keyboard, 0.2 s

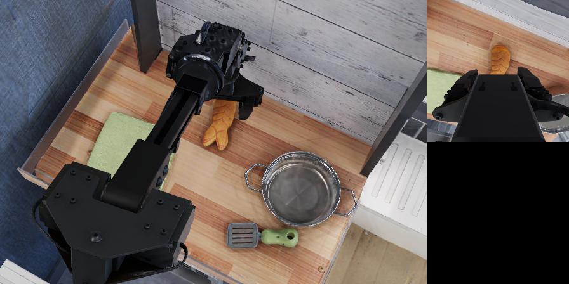R 10 711 335, -1 100 -1, 99 1 -13, 50. Camera 769, 0 93 37, 100 0 0

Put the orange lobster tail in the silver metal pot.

> d1 f6 s1
